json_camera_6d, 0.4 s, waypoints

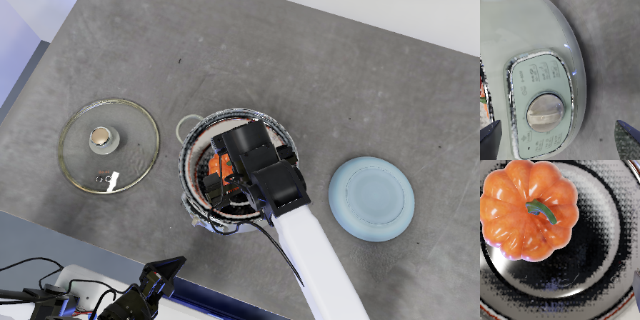R 11 29 668, -14 -2 99, 92 -38 12, 87. L -117 195 624, 54 -40 74, -40 65 65, 63. Camera 793, 1 -29 -96
{"right": {"position": [0.011, 0.029, 0.668], "rotation": [-0.375, -0.924, -0.066, 0.917, -0.381, 0.119], "gripper": 0.087}, "left": {"position": [-0.117, 0.195, 0.624], "rotation": [0.741, 0.645, -0.186, -0.403, 0.649, 0.646], "gripper": 0.063}}

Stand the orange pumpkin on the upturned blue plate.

{"right": {"position": [-0.026, 0.006, 0.704], "rotation": [-0.374, -0.925, -0.064, 0.899, -0.379, 0.221], "gripper": 0.088}, "left": {"position": [-0.117, 0.195, 0.625], "rotation": [0.741, 0.646, -0.186, -0.403, 0.649, 0.645], "gripper": 0.064}}
